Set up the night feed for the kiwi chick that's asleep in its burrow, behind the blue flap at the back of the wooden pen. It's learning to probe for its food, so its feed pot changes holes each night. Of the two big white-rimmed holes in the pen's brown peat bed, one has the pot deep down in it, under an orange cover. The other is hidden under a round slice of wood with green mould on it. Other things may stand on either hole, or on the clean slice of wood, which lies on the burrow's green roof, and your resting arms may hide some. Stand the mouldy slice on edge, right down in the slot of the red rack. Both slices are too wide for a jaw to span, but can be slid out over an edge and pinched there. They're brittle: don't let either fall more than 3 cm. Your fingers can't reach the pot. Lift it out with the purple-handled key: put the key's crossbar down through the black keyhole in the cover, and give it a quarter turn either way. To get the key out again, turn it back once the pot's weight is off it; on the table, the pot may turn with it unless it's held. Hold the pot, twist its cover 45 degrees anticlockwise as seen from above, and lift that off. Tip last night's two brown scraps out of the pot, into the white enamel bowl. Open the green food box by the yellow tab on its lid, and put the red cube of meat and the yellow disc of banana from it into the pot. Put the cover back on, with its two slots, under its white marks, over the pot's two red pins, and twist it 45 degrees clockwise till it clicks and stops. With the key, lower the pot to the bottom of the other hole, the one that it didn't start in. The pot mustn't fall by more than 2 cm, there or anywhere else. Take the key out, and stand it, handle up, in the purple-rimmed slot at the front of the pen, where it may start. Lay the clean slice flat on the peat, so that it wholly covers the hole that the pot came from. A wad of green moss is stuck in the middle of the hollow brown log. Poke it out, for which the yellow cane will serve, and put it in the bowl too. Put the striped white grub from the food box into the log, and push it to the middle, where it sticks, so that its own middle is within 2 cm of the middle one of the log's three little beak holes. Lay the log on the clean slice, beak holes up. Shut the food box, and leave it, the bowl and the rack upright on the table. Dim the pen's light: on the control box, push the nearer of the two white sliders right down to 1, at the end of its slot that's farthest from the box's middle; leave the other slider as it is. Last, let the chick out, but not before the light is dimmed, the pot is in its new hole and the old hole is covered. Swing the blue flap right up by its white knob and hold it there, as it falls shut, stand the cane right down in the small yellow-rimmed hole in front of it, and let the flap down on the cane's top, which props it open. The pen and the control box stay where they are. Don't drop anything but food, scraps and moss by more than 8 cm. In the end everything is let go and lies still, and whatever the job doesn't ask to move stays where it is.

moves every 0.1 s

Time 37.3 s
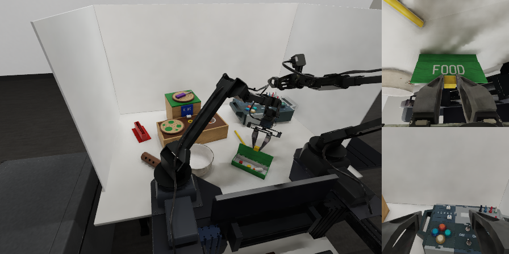C536 R603588470473529592404499472069 L577645408470585457583501444021

L505497506489500506500
L505497507489500506500
L505498507489500507500
L505498507489500507500
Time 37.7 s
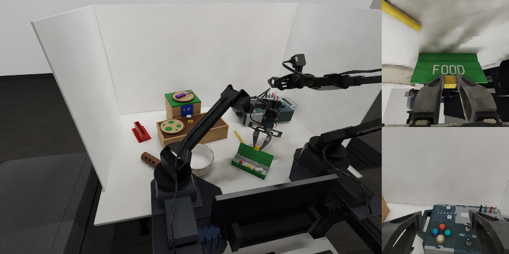C536 R603588470473529592404499472069 L579646410462575446582500443021

L503497505493499504500
L502496503497499501500
L501494503
L502494502
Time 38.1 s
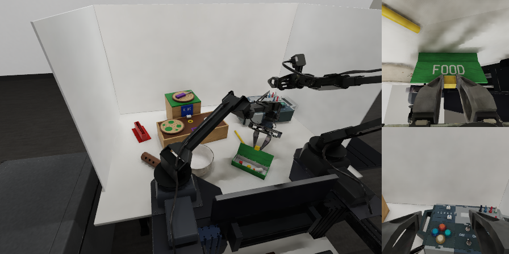C536 R603588470473529592404499472069 L579646410460571442582500443022

L502494502
L502494502
L502494502
L501494502
L502494502
L501494502
L502494502
L501494502
L502494502
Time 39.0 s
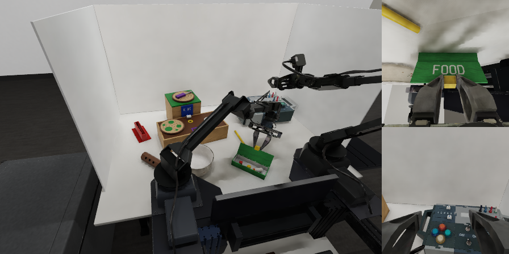C536 R603588470473529592404499472069 L579646410460571442582500443022

L501494502501500499519
L502494502501500499519
L502494502501500499513
L501494502
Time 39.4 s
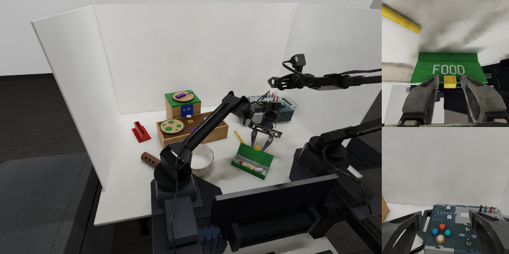C536 R603588470473529592404499472069 L579647410460571442582500443040

L501494502
L501494502
L502494502
L502494502
L502494502
L501495501
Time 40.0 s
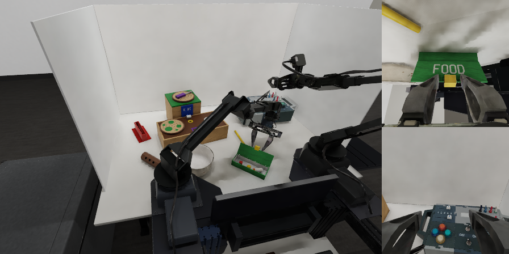C536 R603588470473529592404499472069 L579646410460571442582500443040

L501496501
L501495501
L501495500
L501495501
L501495501
L501495500
L501495501
L501495501
L501495501
L501495501
R500511511492501499500 L501493501
R500522521485501497500 L502491502
R501516519488501498500 L502491502
R502514521488501498500 L502492502
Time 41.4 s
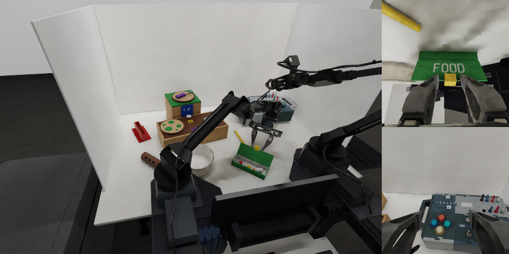C536 R603595474475543586404498473069 L579645410460571442582500443040

R501518526485502498500 L502494502
R501513521489502499500 L502494502
R502514522488502498500 L503495501
R501518526486502497500 L502496501
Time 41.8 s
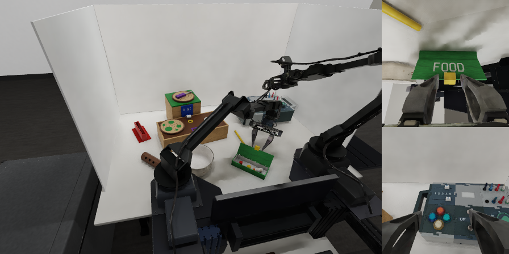C536 R603603482477559578403495475069 L579645411460571442582500443040

R502514522489501497500 L501497501
R503513524489501497460 L501489500
R502516528487502497460 L501481501
R502513524489502498460 L501480501
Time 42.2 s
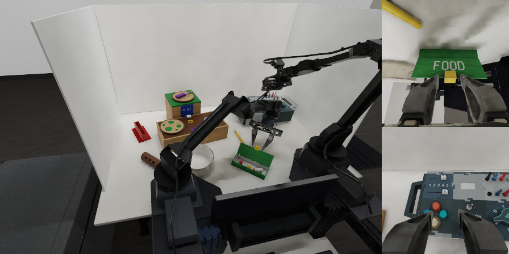C536 R603611489480572566403494477030 L579644410459570442582501443040

R502513525489502497465 L503475502502499497500
R501516529488502497477 L505471503503500496500
R502514527489502497494 L504473503502500497500
R502514528490503497500 L495478491504500496506
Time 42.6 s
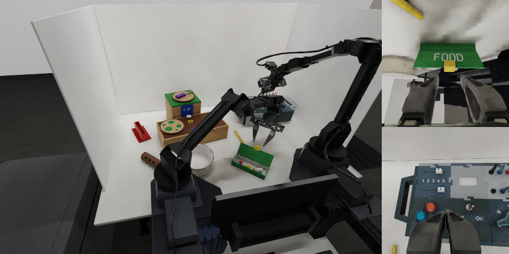C536 R603619498484583554402494480000 L579638410460572443583500444041

R502515531489503496500 L488480480507501493506
R502514530490503496500 L487481476508501492500
R503514530490503495500 L483483482510502491500
R502515532491504495500 L479485489511503490500
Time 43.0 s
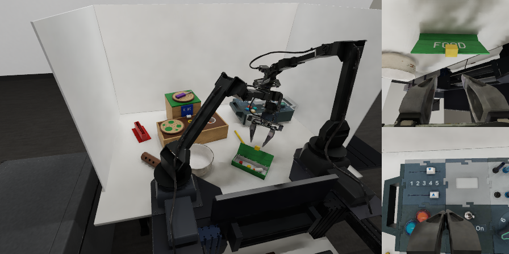C536 R603628507490591541401497484000 L574633404467580450582499443045

R502516533491504495500 L477484496512502489500
R502506523495503496500 L473485507513502488500
R501495513 L469487518513502488500
R500488507 L469489523512501489500
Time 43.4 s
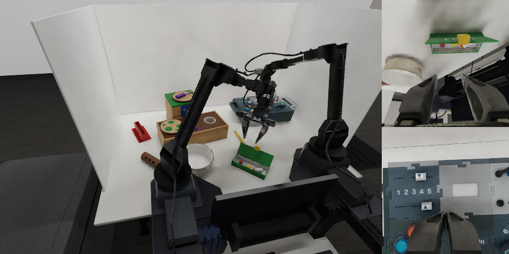C536 R604635513496594533401500487000 L565628407477590464580496441045

R500487505 L467491524511500490500
R500486505503500501500 L467491524512501489500
R500487504 L466491524512501489500
R500489503 L466492525512501489500
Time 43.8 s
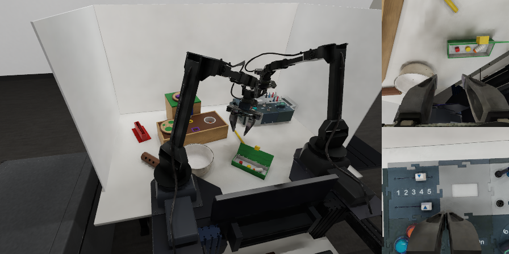C536 R604635513496594533401500487000 L554625415489597477579494439045

R500490501502500501500 L465493525512501490500
R501492499501500500500 L466493525512502490500
R501492500 L466493525512501490500
R501491500 L466493524512501490500
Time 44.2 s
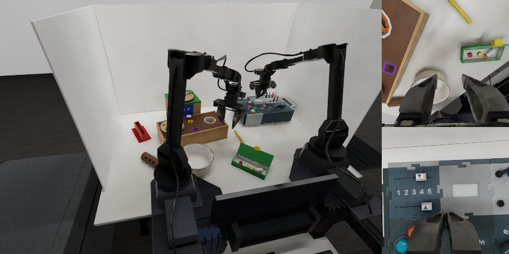C536 R604635513496594532401500487000 L542622424502600492578494437045

R501491500 L466493524511501490500
R501490501 L466494524511501490500
R501490501 L466495524511501490500
R501490501 L467494524511501490500
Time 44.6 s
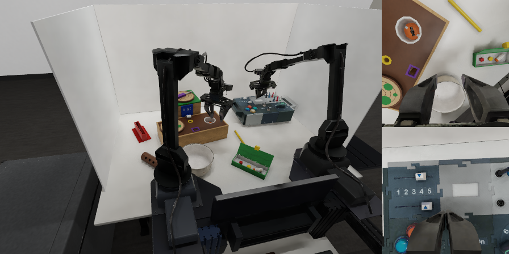C536 R604635512496595532401500487000 L530619433514599506575493435045

R501490501 L467494524512500490500
R501490501 L467494524512500489500
R501490501 L468494524511500489500
R501490501 L467494525511500489500
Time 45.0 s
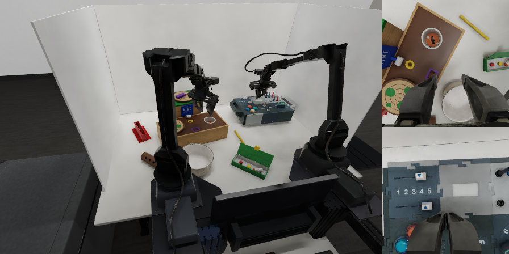C536 R604635512496595532401500487000 L519616441526594520573494432045

R501491501 L467495524511500489500
R500491501 L467494524511499489500
R500493501 L467495524510499489500
R501496500 L468494524510499489500
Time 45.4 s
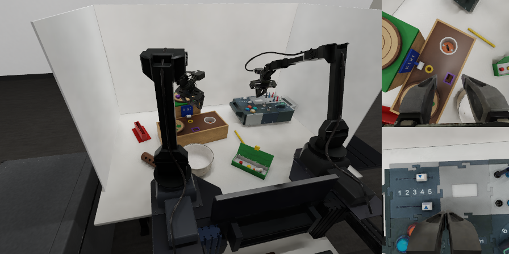C536 R604633513495594533401500487000 L507612449538587532571495430045

R500497500 L468495524510499489500
R500497500 L468495526511499489500
R501497500 L467493528511499488500
R501497500 L468492529511499488500
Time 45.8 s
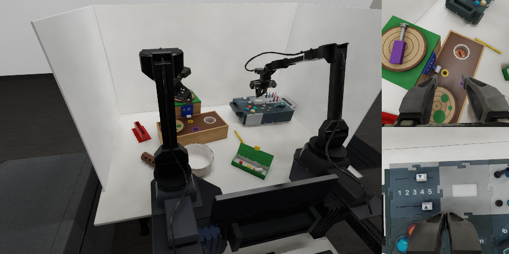C536 R604633513495594533401500487000 L496610458548577543570497428045

R501496501 L467491528511500488500
R501497500 L467491528512500488500
R501497500 L467492528511500488500
R501498500 L472495533513500487500
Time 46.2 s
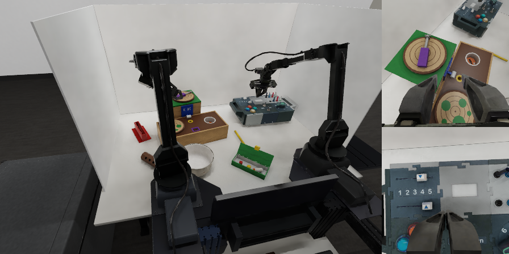C536 R604633513495594533401500487000 L485607467558563552568498427045

R500498501 L478498535514501487500
R500498501 L485499530511500489500
R500498501 L493502526509500490500
R500498501 L500504523508500492500
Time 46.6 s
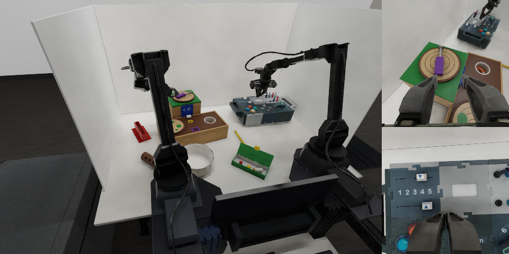C536 R604633512495594533401500487000 L480607476565549558567499426045

R500498501 L503506521507500493500
R500498501 L503505518506500494500
R500498501 L504504515505500495500
R500498501 L505503513505501496500
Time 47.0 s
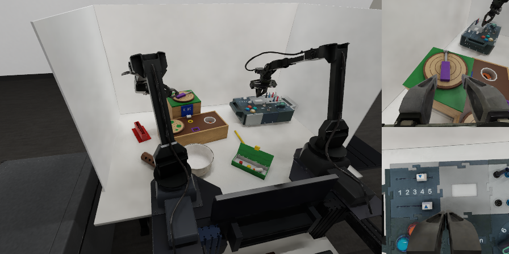C536 R604633512496594533401500487000 L480609481567541562568500426045

R500498501 L505502511505501497500
L505502510504501497500
L504501507503501498500
L503501505
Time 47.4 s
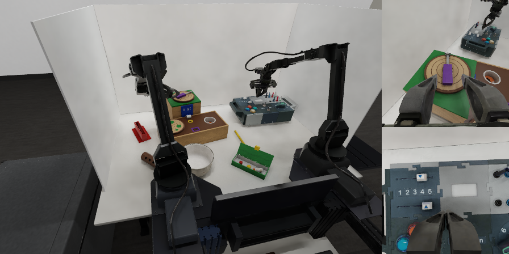C536 R604633512496594533401500487000 L481610483568538562567501426045

L503499504
L502499503
L503502501500500499500
L503505500
L503506500
L503505500
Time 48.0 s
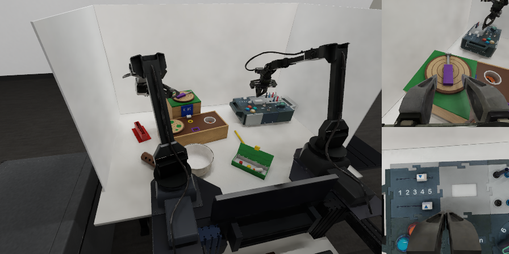C536 R604633513496594533401500487000 L481610484568537563567501426045

L504504499
L503503500
L503504500
L504504500
L503503500
L503504500
L503503500
L503503500
L503503500
L502504500
L502503500
L503504500
L503504500
L503503499
L503501499
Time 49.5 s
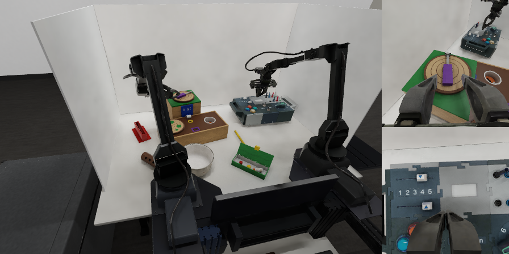C536 R604633513496594533401500487000 L481611484569537562567500426045

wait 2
L501501500
hold
R499507502 L504506504499501499500
R497514503 L506512507
R497520504 L508513509500502500500
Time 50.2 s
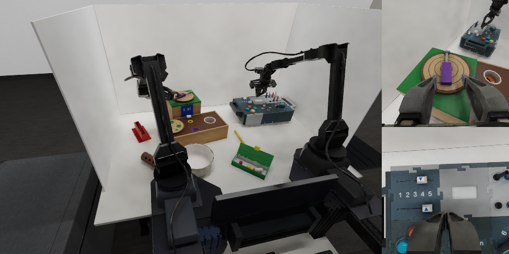C536 R604634514495594535401500486000 L483614484570538561566498425045

R497523502 L507510510
R497522502 L506508510
R497516501 L502503508
R497515500 L501502507502501500500
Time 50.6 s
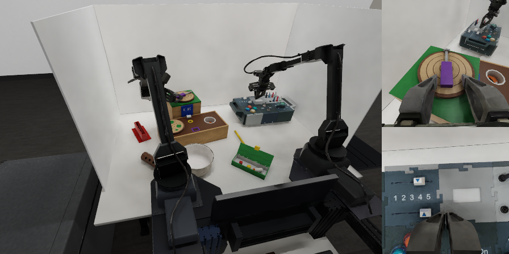C536 R603638515495594535401500487000 L485618486570538560566498425045

R498514500 L501501507
R497516500 L502502507
R497516500 L503502507
R497516500 L504504506501502500500
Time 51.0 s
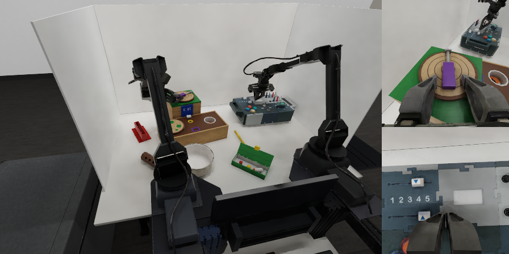C536 R603641516495594535401500487000 L486619488571536561565499424045

R497513499 L503503505
R497511498 L502504503
R497508498 L502504501
R496508497 L501503501
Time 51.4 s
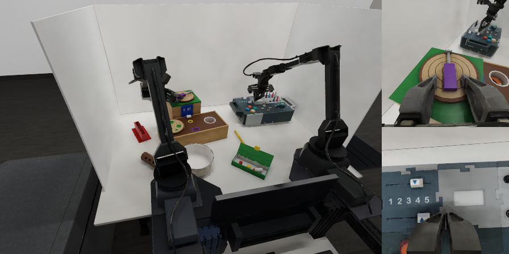C536 R603641516496594535401500487000 L486619489571536560565499424045

R497508498 L502504501
R497508497 L502504501
R497507497 L502504501
R497508497 L502503501
R497508497 L502504501
R497508497 L502503500
R497508497 L501503500
R496508497 L501503500
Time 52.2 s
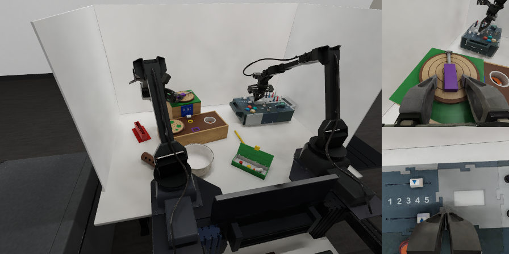C536 R603642516496594534401500487000 L486619489571536560565500424046

R497506497 L501503499
R497503498 L501502499
R499502499 L501502499
R500502499 L501503499
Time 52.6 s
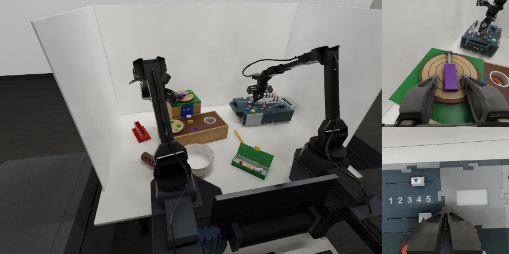C536 R602643516496594534401500487000 L486619489571536560565500424046

R500502499 L501502499
L501502499
L501502499
L501502499
R494501499 L501504499
R488501498 L501505499
R483500497 L501505499
R481500497 L501505499
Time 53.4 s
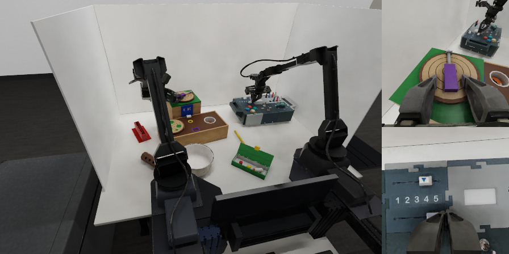C536 R598643515496594533401500487000 L486619489571536560564500424046

R481500498 L501505499
R481500497 L501505499
R478499496 L501505499
R477499496 L501505499
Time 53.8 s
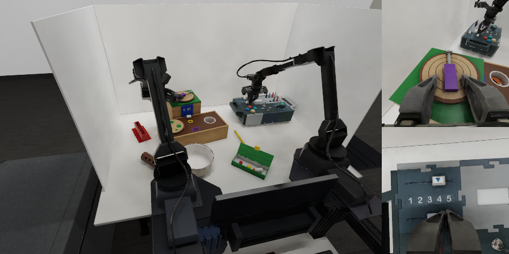C536 R593644514496594533401500488000 L486619489572536560564500424046

R478499497 L501505499
R482500497 L501505499
R485499498 L501505499
R488499499 L501505499
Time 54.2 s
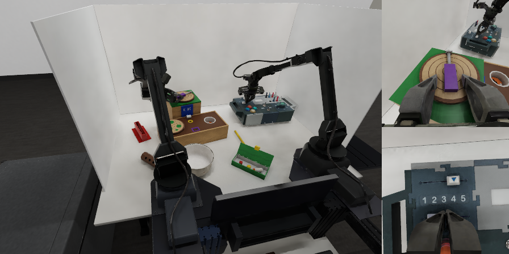C536 R589644513496594533401500487000 L486619489572536560564500424046

R490499498 L501505499
R489499498 L500505499
R488499498 L501505499
R487499498 L500505499
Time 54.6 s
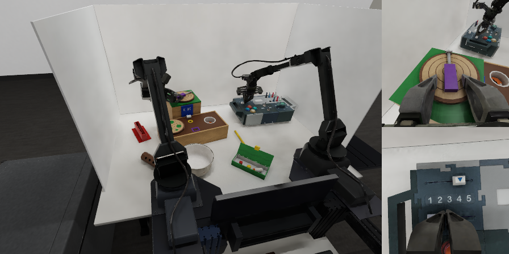C536 R586644513496594533401500488000 L486619489572536560564500424046

R489499499 L501505499
R492499499 L501505499
R495499499 L501505499
R495499499 L501505499
R495499499 L501505499
R495499499 L501505499
R495498499 L501505499
R495499499 L501505499
R495499499 L501505499
R495499499 L501505499
R495499499 L501506499
R495498499 L500505499
R495498499 L501504499
R495498499 L501505500
R495499499 L501505499
R495498499 L501505499
R496499499 L501505499
R496499499 L501505499
R494499499 L502507499499500501500
R493499499 L502509499
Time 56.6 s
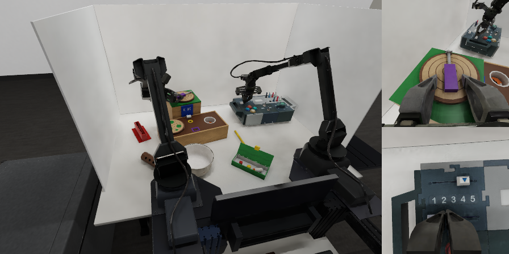C536 R585644513496594533401501487000 L486619489572536560564500424046

R493500498 L502509499
R493499499 L502508499
R493499498 L501506499
R493500498 L501503499
R493500498 L501504499
R493500498 L501505499
R493500498 L501505499
R493501498 L501506498
R493500498 L501505499
R493501498 L501505499
R493501498 L501505499
R494501498 L501506498
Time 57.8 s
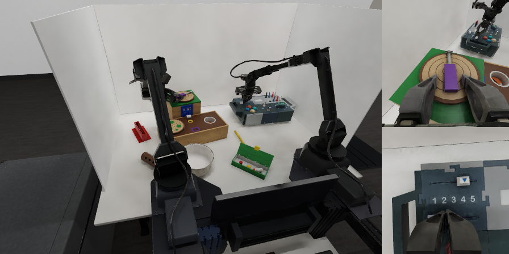C536 R585643513497594533401501488000 L486619489571536560565500424046

R495500499 L501505499
R495501498 L501505499
R495501498 L501505499
R495500499 L501506498
R495501498 L501505499
R496501498 L501505499
R496501498 L501505499
R496501498 L501505499
R496501498 L501505499
R495500499 L501505499
R496501498 L501505499
R497501498 L501505499
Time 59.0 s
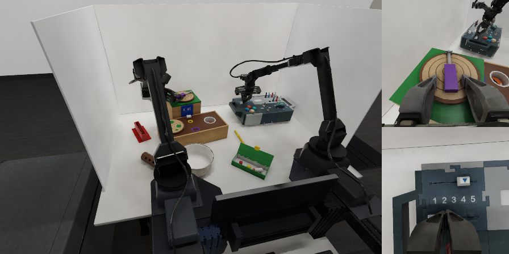C536 R584643513496594534401501487000 L486619489571536560565500424046

R497501499 L501505499
R498501498 L501505499
R498501498 L501505499
R498501498 L501505499
R498501498 L501505499
R498501498 L501505499
R498501499 L501505499
R498500499 L501505499
R498501499 L501505499
R498501499 L501505499
R498501499 L501505499499500501460
R498501499 L501505499499500500460
R498501499 L498505499499499501468
